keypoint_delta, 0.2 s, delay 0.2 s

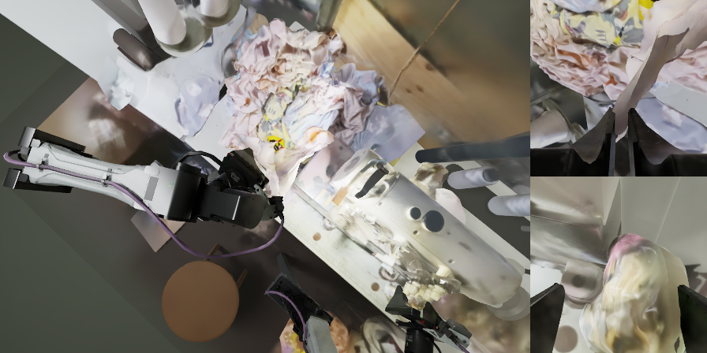R 420 712 -244, 42 38 83, 89 2 -46, 80. L -31 562 124, 53 68 51, -39 73 -57, 9. Camera 806, 1 99 13, 100 -1 0

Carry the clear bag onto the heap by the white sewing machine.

R504518506503499499496499504 L517463521509474528501484514
